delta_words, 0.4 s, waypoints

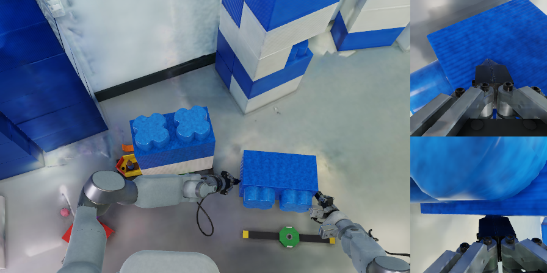R 479 1451 389, -22 56 80, 2 -82 58, 0. L 171 1455 427, 66 70 28, 6 -43 90, 0. Camera 1570, 2 92 40, 100 -2 0

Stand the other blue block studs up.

R left 32 up 32 near 23 tipnear 12 ccw 2 tipleft 1 L left 9 up 28 near 43 tipnear 12 ccw 2 tipright 2
